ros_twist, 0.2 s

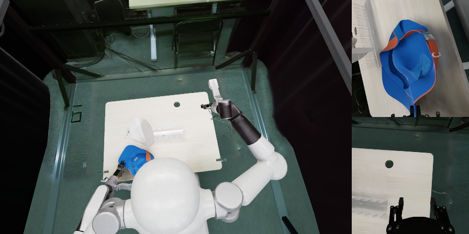R 519 -265 279, 52 10 -85, 12 -99 -4, 58. L 251 302 48, 66 -21 -72, -68 22 -70, 5. Camera 68 -42 1275, 37 -2 -93, -10 -100 -2

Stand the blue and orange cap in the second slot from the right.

right_twist: {linear: {x: 0.000, y: 0.000, z: 0.000}, angular: {x: 0.00, y: 0.00, z: 0.00}}
right_gripper: {position: 0.059}
left_twist: {linear: {x: -0.046, y: -0.069, z: 0.131}, angular: {x: -0.68, y: -0.01, z: -0.15}}
left_gripper: {position: 0.000}
